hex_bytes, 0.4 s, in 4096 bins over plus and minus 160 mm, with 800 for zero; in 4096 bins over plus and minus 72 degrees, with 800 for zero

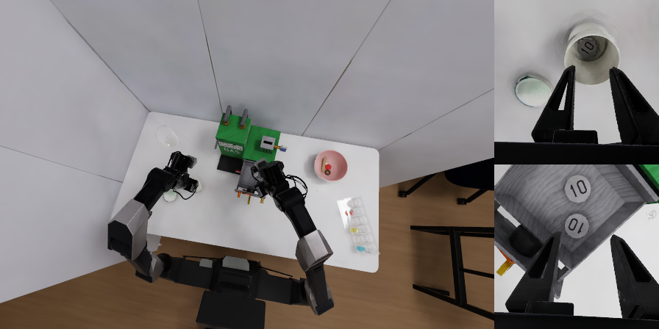R 67 786 158, -22 89 40, 88 0 48, 42. L -244 848 163, 7 99 16, 92 0 -38, 34. Camera 952, 0 96 27, 100 0 0

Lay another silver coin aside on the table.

80079781880F8017E591180C7FD7B1800800800A7C
